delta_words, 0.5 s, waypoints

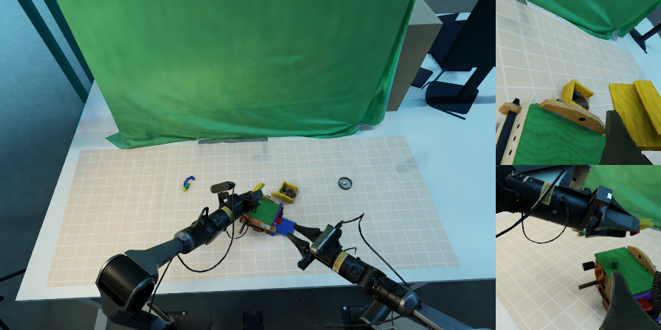R 114 806 317, -74 22 64, 66 6 75, 26. L 4 850 461, 61 38 70, 71 -66 -25, 33. Camera 1027, -2 83 56, 100 2 0

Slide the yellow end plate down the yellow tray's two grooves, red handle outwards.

R left 12 down 12 tipnear 1 ccw 1 open 1 L right 30 up 20 near 60 tipnear 6 cw 2 tipright 16 close 33
